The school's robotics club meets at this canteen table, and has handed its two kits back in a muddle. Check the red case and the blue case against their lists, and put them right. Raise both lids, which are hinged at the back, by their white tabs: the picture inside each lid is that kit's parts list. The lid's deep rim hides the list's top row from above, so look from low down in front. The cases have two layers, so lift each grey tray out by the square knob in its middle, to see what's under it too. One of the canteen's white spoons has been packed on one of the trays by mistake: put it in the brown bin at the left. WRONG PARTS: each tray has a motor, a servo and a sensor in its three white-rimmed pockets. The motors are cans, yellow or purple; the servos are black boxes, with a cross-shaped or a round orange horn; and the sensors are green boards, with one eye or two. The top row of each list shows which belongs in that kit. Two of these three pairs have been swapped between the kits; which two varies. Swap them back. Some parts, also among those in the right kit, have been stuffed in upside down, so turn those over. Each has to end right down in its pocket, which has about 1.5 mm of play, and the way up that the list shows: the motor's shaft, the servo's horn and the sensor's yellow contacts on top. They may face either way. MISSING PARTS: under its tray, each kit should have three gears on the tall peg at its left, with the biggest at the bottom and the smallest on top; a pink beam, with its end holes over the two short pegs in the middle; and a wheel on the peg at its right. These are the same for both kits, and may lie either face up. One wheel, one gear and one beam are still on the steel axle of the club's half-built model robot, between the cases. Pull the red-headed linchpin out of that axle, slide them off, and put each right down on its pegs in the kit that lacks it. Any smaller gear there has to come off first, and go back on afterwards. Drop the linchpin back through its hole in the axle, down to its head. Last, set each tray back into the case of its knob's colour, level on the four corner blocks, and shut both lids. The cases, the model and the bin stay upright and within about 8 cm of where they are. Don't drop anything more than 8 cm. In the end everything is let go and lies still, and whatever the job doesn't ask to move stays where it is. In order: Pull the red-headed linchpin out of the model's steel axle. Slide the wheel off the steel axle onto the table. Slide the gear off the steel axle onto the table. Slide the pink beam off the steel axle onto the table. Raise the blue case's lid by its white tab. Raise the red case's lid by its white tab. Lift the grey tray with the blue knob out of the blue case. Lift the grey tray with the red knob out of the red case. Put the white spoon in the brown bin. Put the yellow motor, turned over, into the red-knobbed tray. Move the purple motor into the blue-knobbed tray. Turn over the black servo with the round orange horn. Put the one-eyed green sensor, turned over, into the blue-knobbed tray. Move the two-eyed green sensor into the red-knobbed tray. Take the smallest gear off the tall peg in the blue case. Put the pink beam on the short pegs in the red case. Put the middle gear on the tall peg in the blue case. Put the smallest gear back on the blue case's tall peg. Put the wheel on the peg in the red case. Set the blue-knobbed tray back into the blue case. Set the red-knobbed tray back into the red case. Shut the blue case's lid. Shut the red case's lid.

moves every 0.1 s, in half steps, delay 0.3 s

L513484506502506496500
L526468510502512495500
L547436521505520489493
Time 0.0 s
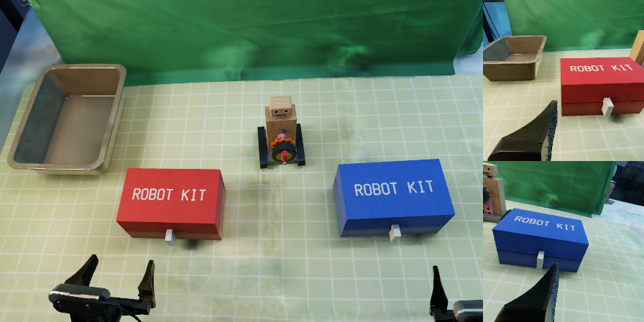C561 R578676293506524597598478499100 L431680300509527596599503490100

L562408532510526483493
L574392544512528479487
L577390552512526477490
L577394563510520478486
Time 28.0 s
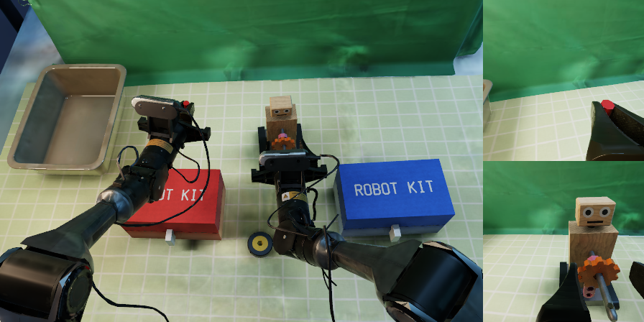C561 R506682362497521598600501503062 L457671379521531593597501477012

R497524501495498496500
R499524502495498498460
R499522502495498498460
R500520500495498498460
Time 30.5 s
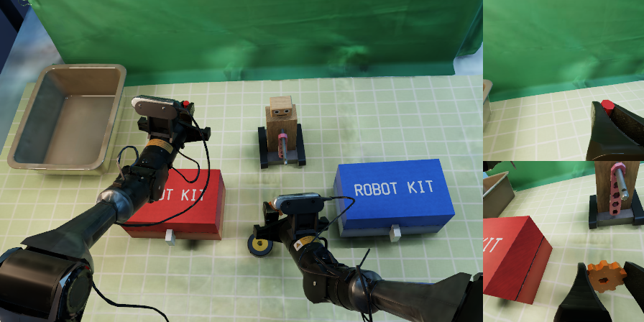C561 R500695330464553577592532520046 L457671379521531593597501477012

R483498444460488517490
R485496445459490514490
R491496448458494510490
R491494452460496506490
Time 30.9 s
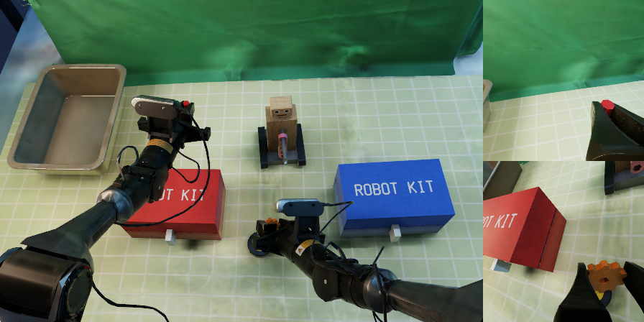C561 R496699319453568556587547516046 L457671379521531593597501477012

R493492462461500504490
R497486477473504501490
R505490480474506495490
R511494485472506490490
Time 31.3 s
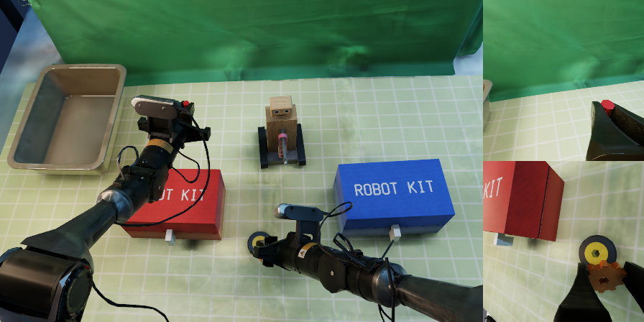C561 R496703311450578537585552506046 L457671379521531593597501477012

R515496485466510487490
R521500492467512481490
R528504497467514476490
R533504508470518474490
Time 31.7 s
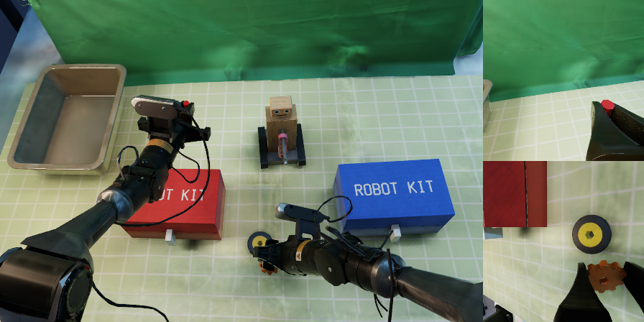C561 R498704307457587523589546494046 L457671379521531593597501477012

R537500514474522471490
R537498525479526469490
R538494532482526466490
R535492544486528467490
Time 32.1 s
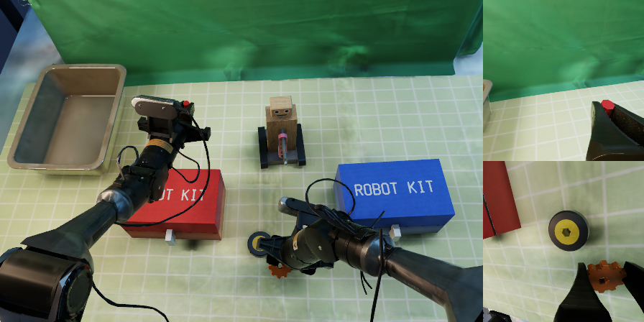C561 R504707307473596508593528478046 L457671379521531593597501477012

R531490549491526472490
R520490538496520480490
R511502525496512489490
R503510517495508498490
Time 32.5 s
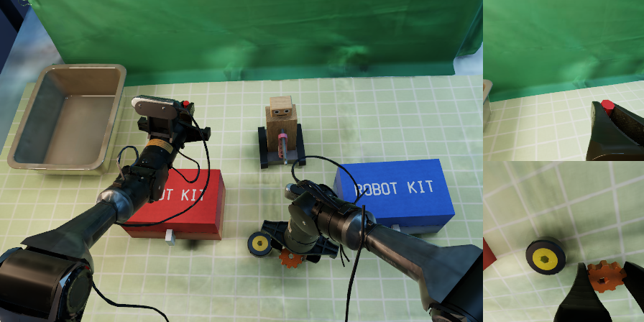C561 R510707314494600499592505461046 L457671379521531593597501477012

R498514514493506501490
R495508511495504502490
R491504505496502505490
R490504502497500507490
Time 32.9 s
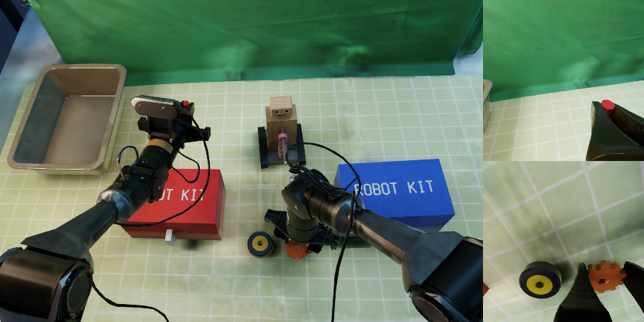C561 R513711317499600495590498456046 L457671379521531593597501477012

R489506504496500509490
R488508503496500509490
R488506503499500508490
R487500505501500507490
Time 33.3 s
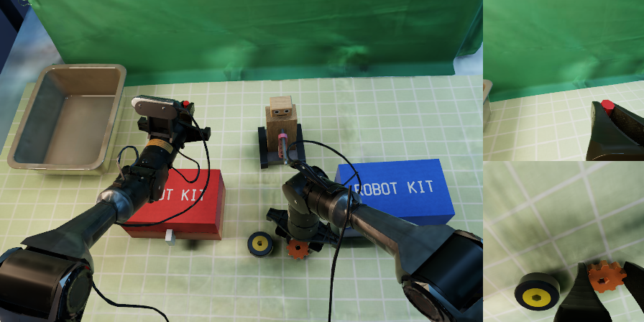C561 R513713316499600491590497456046 L457671379521531593597501477012

R487500505502500505490
R487498505
R487498505
R487498505
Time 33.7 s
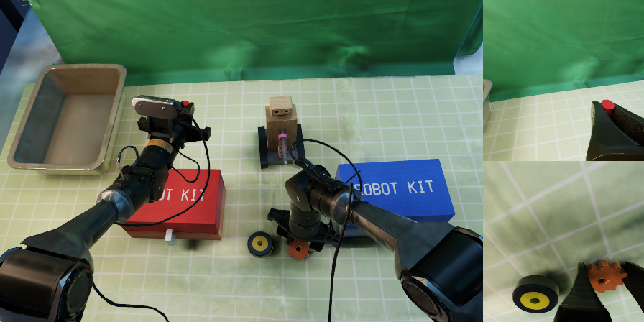C561 R513713316498599489590498457046 L457671379521531593597501477012

R487498505502502505490
R489498504
R492498503
R495498502
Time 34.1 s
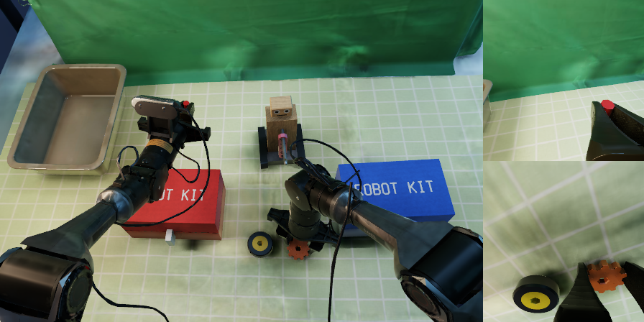C561 R513713316497599489590498456046 L457671379521531593597501477012

R497498503
hold
hold
hold
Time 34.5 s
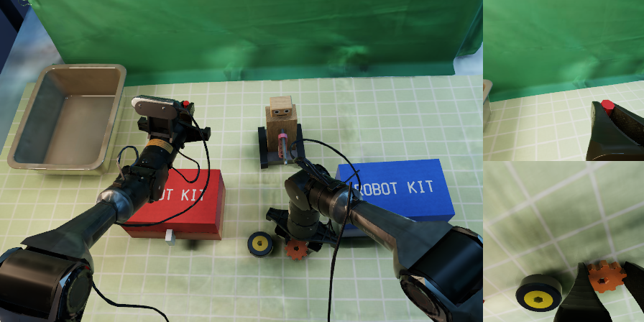C561 R512713317496599489590499456046 L457671379521531593597501477012

R501498507
R503498512
R506498516
R508500517
R509500510
R508500506
R506500501
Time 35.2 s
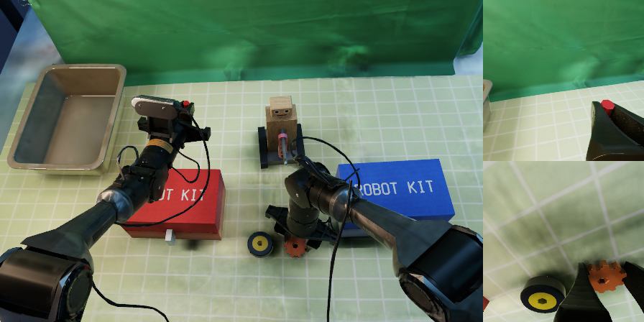C561 R512713319495599490590500456046 L457671379521531593597501477012

R506500501
R507500499
R507500499
R506500501
R504500500
R503500497
R503500497
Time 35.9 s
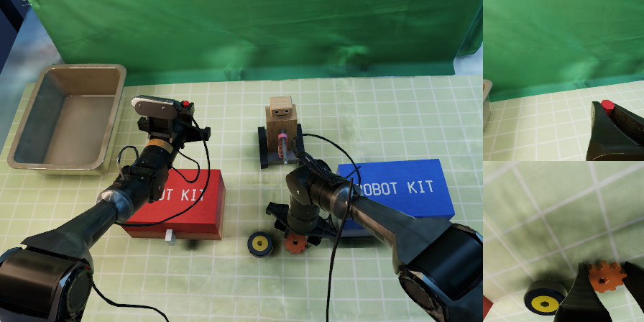C561 R512713320495599491590501456046 L457671379521531593597501477012

R502500496
R502500496
hold
hold
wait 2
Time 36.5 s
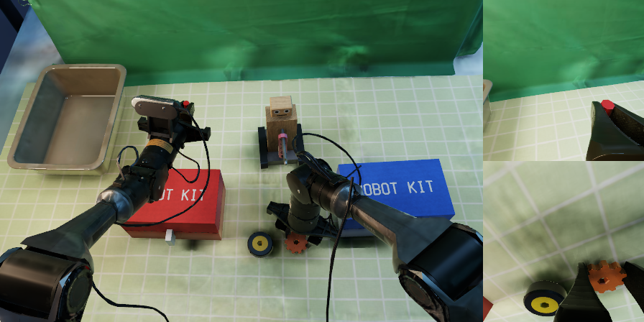C561 R512713320495599490590500456046 L457671379521531593597501477012

R500500500500500500516
R500500500500500500516
R498480499508498497513
R499462497514498493500
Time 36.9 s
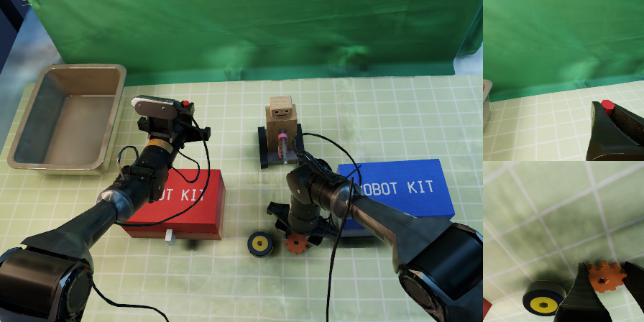C561 R513713320495599490590500456047 L457671379521531593597501477012

R496446489521494496500
R489434480528490501500
R480454467524482515500
R468474459520476529500
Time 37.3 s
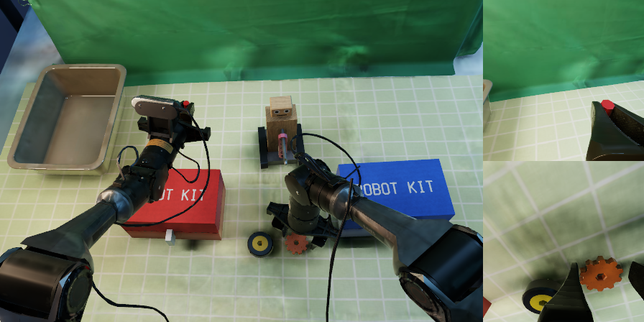C561 R512709318498600496591500458060 L457671379521531593597501477012

R457488463523472537500
R450488469524472539500
R445482482530474542493
R445478491532474541493
